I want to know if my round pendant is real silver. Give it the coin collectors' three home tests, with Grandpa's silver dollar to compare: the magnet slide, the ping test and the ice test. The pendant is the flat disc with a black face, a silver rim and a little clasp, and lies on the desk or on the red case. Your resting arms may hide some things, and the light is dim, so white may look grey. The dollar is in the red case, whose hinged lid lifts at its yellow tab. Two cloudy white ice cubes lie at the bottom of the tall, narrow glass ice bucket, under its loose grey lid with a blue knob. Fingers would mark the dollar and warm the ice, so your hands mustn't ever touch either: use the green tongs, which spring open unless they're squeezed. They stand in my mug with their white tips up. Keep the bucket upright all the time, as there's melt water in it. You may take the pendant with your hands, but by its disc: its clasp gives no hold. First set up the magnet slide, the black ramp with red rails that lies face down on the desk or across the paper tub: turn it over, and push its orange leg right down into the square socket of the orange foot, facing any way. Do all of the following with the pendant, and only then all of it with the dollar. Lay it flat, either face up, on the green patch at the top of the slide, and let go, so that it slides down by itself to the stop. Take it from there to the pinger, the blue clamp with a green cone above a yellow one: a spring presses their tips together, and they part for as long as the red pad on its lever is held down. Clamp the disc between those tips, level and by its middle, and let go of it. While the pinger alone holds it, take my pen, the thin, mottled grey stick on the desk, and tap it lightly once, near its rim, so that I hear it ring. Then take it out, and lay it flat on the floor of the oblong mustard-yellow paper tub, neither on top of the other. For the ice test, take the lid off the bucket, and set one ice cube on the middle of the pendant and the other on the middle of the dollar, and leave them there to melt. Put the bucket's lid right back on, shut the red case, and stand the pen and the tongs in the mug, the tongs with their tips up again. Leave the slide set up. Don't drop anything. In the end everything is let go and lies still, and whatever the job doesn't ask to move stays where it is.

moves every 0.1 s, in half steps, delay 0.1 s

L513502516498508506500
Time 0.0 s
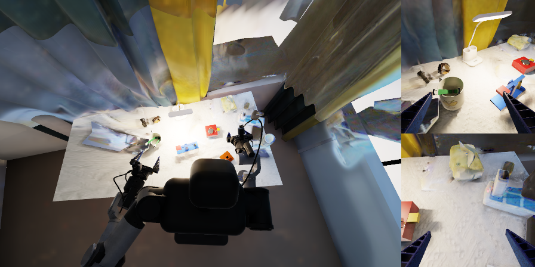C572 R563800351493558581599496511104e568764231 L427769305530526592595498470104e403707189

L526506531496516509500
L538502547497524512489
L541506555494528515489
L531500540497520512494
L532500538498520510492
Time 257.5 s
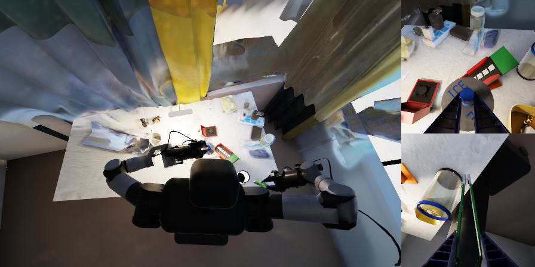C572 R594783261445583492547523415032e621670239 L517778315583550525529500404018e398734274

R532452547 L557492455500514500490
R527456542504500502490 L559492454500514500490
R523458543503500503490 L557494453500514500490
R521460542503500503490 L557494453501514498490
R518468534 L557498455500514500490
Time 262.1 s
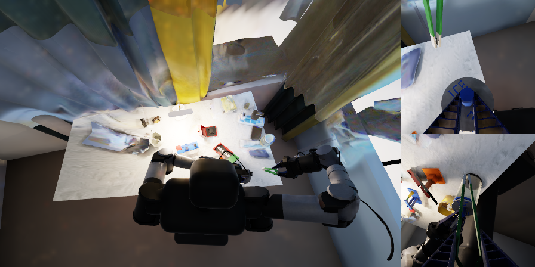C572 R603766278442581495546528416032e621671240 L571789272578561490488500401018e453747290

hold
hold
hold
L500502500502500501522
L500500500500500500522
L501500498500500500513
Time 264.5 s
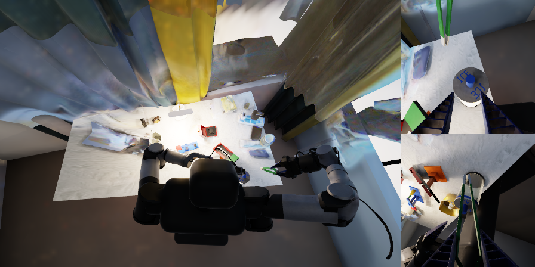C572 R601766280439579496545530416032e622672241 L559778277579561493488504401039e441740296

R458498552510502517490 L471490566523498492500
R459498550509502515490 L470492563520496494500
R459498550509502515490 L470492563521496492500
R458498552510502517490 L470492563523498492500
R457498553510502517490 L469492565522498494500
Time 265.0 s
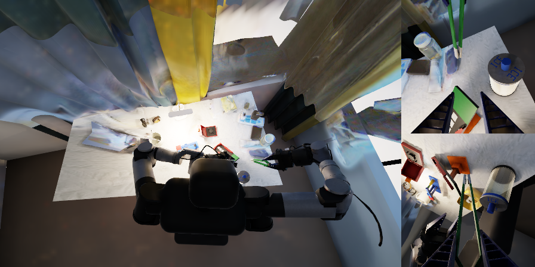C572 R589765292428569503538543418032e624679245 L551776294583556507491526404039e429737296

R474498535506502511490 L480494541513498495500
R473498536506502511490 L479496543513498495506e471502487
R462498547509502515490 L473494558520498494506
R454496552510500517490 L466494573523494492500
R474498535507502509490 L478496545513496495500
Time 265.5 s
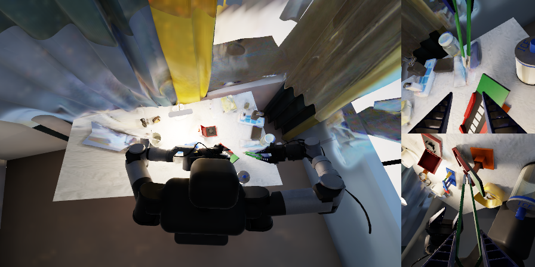C572 R579765302419558507530552420032e624687251 L545774308586548517494543410045e420735293

R473498536506502511490 L478498545512498497500
R462498547509502515490 L475494559520498494500
R454496552510502517490 L466496573525496493500
R474496535506502511490e499542506 L476498544512496497500
R473498538508502512490e497552507 L476498544512496497500
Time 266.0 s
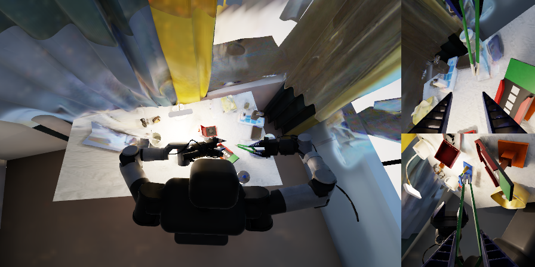C572 R570765312413547511522560423032e624696256 L539773321588540525498557418045e413734290

R462496551510504517490 L474494554520498494500
R455496553509502519490 L468498563519496495500
R462496547509502515490 L475498548515496496505
R469496541508502512490 L482498536510498498505
R476496535506502511490e485548509 L487502525507498499500
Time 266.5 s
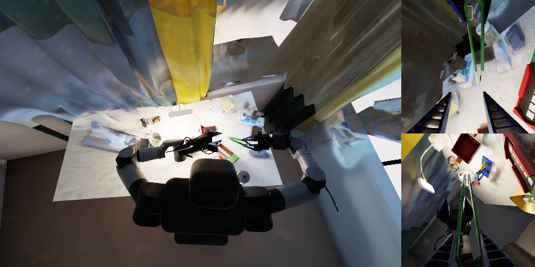C572 R561765322407534515513567427032e621709261 L534771332589532532502568427048e410734288

R479496528505502509490e486548503 L489500521507498499500
R489496521504504506490 L491500516
R490496518502502505490 L493500510
R491500516502502505490 L498500506
R492498514
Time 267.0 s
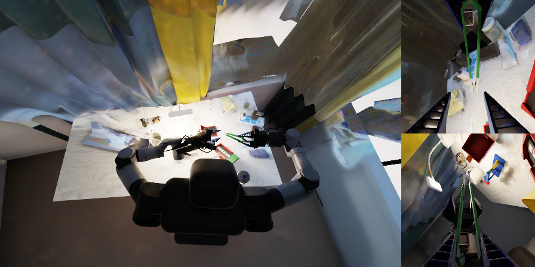C572 R556765327405527517507569428032e618717262 L532771336589530534503570429049e409734287

R494498513503502503490
R494496513e492524499
R493498510503500503490e492524499
R494494513
R495498511
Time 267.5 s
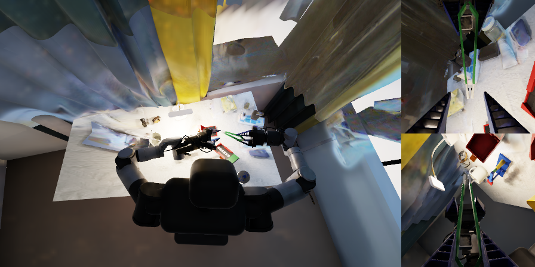C572 R554765329405525517506571429032e616721263 L532771336589530534503570429049e409734287

R498498506
hold
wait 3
L517506507
L531512514
L521510507
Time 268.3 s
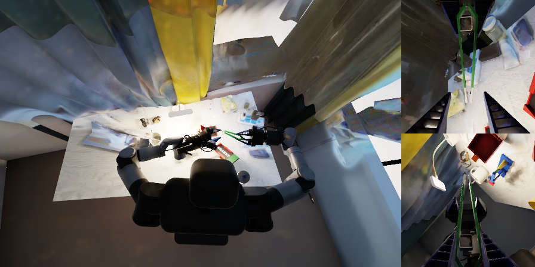C572 R553764330405524518505571430032e616721264 L534771337589530534504570429049e411734288

L517510507502500501495
L522512510502500501495
L523510508
L517510505
L512508503
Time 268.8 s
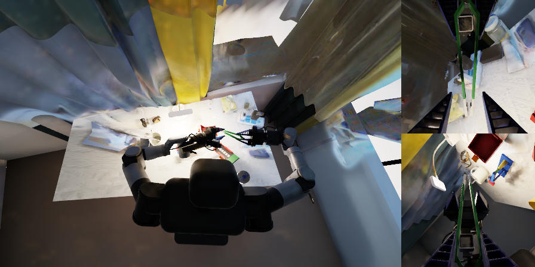C572 R553764330405524518505571430032e616721264 L540773339589530534504571430045e417737290

L510506502
L508504501
L508506501
L508506501
L510506502
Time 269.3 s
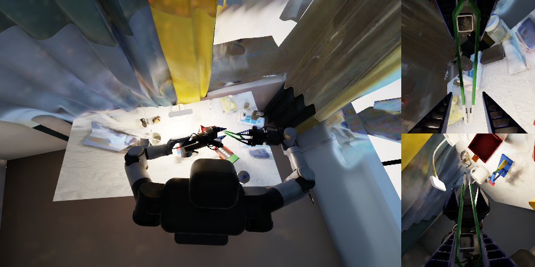C572 R553764330405524518505571430032e616721264 L542774340589530534504571430045e420738291

L510506502
L504504500500500500460
L501502498500500500460
L499502497500500500469
L500500500500500500482
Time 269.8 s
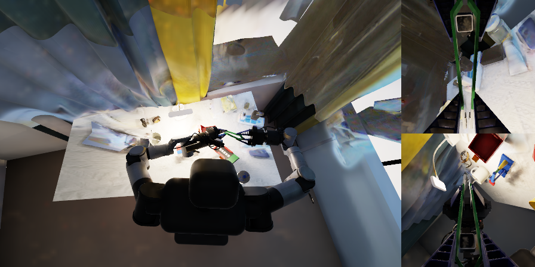C572 R553764330405524518505571430032e616721264 L544775341589530535504571430019e421738291

L500500500500500500482
L501502498500500500482
L501502498
L498500499
L498500499
hold
R500500500501500503527
R500500500501500503527
R501500503500502500522
R499498502500500500505
hold
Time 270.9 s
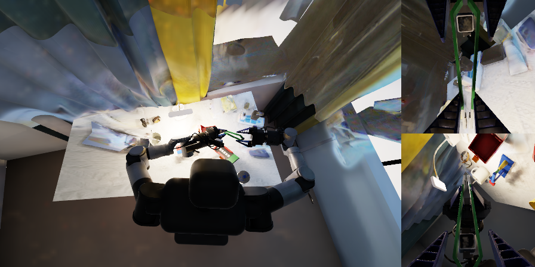C572 R554764330405524518504571430058e616722264 L543775341589529535504571430019e421738291

hold
hold
R519496497
R537492494
R553488494
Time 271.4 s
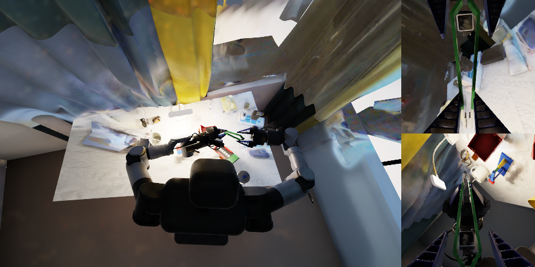C572 R556764330404523517505571430058e616721264 L543775341589529535504571430019e421738291

R558484492
R550486496 L487494499494500493490
R540488498 L476488500489500484490
R522492501e500506496 L461480505485498478490
R510496502e501508494 L452476505481498474490
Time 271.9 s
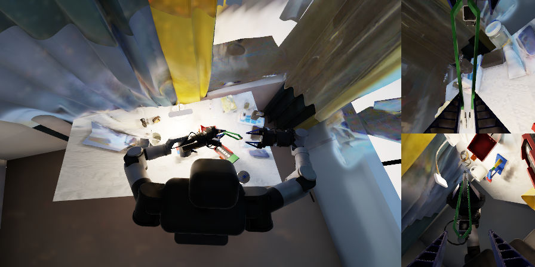C572 R567761328404524517505571429058e616720265 L540773340591524533509566426018e418738290

L447474507480498472490
L447474507480498470490
L445476507480498470490
L445476507480498472490
L444476508480498472490
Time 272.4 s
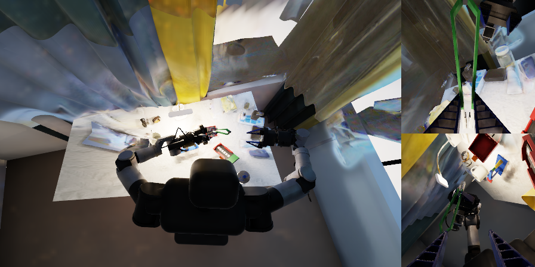C572 R568761328404524518505571430058e616721264 L527765341595504531525546415018e408736284

L445474507478498471490
R475508507503504493495 L445478507478498471490
R451514513505506485495 L446478505480498472490
R433512508505502483488 L453484503483498475490
R429514508506502481490 L459484504485498478490
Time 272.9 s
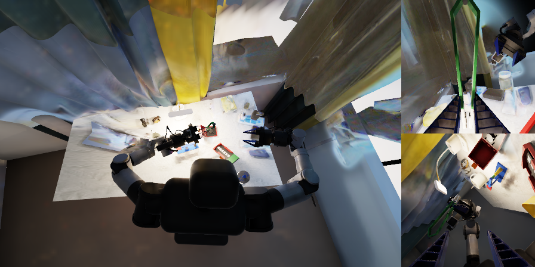C572 R562763330407530522507572431052e618718261 L513758342593484533536519409018e403735280

R433512508505504483495 L463486504486498481490
R433512508505504483490 L465484506486498483490
R431516509506504481490 L465484506486500481490
R426514509506502481494e500494504 L463482506487500479490
R455506504505500489500e498502504 L477494503491498490490
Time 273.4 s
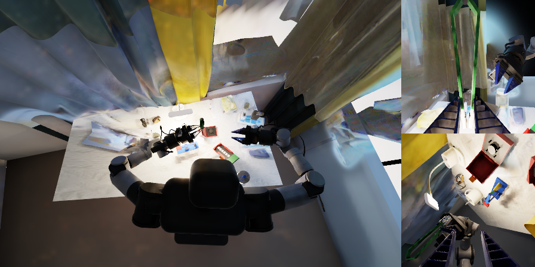C572 R545768334416546529517573434036e621713258 L504753342589471536538500407018e401735277

R453502508507502490490 L480494502493498491490
R443514515505506483490 L471486502490500483490
R424510509506502481495 L463486504486498481490
R455506502505500489500 L479494504491498490490
R455504502505500489490 L480494502492500488490
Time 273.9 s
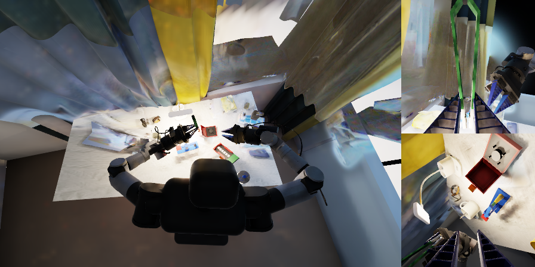C572 R532771338424555534525573436026e619711264 L497750343584463540538486408018e400736275

R444516513503506482490 L472490503488500482490
R424510510508502482494 L467494505486498481490e500514480
R454506502505498489500 L481498503491498490490e500512485
R460506498504498491492 L480500502492498488490
R472508505502502490492e484496528 L484496502495500491490
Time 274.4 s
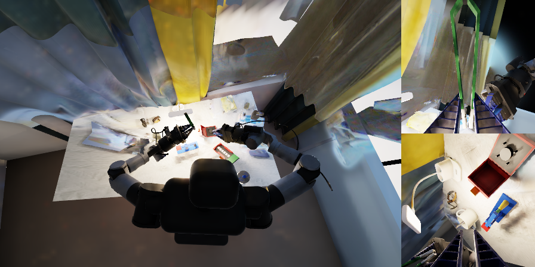C572 R520774341433563539531571437015e615705274 L490748343578456544535472411018e400738272

R450506500505498489500e475510533 L481500505493500491490
R465506505503502493500 L486498503495500491490
R450506504505500489500 L481502503491498490490
R469508506502502490500 L486500503493498491490
R453508503504500491500 L480500502492498488490
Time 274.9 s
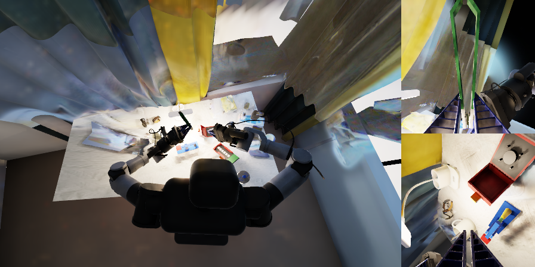C572 R511777343441569543537570438008e609708282 L486748344574452547532463413018e400739270

R453530512505506483500 L471498502486500481490
R440528509505504485500 L468502504486500481490
R457542508505504485492 L466502503485498478490
R467554510505504485492 L459502504483498475490
R480548502502504490500e462546507 L471502502488498482490
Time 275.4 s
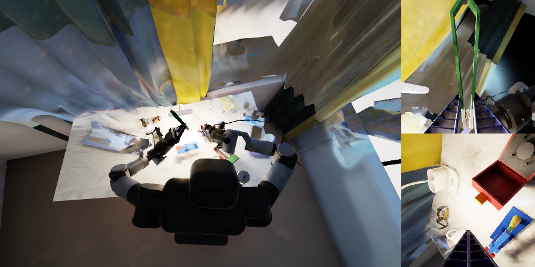C572 R499785346453574548544567440000e597718290 L478748344564445554524447419018e400741267

R486540503502502490500e469540502 L468502504486498481490
R486542503502502490500 L457500503481500472490
R488524502 L453500503480498472490e499514467
R499510497 L452500505478498471490e497514462
L451500503479498469490
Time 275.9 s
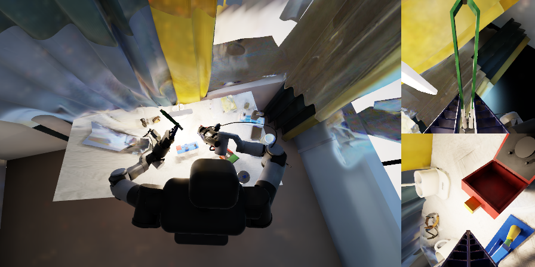C572 R496794346459576550547565440000e589726292 L467748345550442564510430429018e400744262

L451500503480498470490
L454498502480498470490
L453498503480498470490
L454498502480500470490
L452498501480500472490e490498458
